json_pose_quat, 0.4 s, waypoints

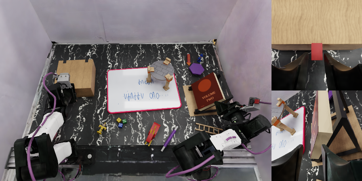R 219 -399 153, 98 11 -16, 1 -85 -53, 35. L 312 348 88, 86 5 -51, 6 -100 0, 31. Camera -168 12 930, 51 -1 -86, 0 -100 1
{"right": {"position": [0.219, -0.399, 0.153], "rotation": [0.218, -0.741, 0.172, -0.612], "gripper": 0.035}, "left": {"position": [0.312, 0.348, 0.088], "rotation": [0.014, -0.869, -0.029, -0.494], "gripper": 0.031}}

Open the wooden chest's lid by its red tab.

{"right": {"gripper": 0.036}, "left": {"position": [0.314, 0.349, 0.090], "gripper": 0.020}}
